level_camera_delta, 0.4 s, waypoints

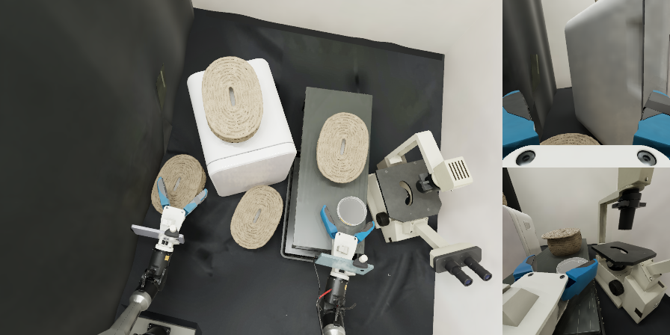R 307 1021 140, 28 -1 96, 96 4 -28, 132. L -216 1015 240, 25 -9 96, 97 10 -24, 132. Camera 1232, 0 96 28, 100 0 0

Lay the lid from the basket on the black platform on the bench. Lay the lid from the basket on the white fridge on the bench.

R489467516500500500480 L505461507489505478446
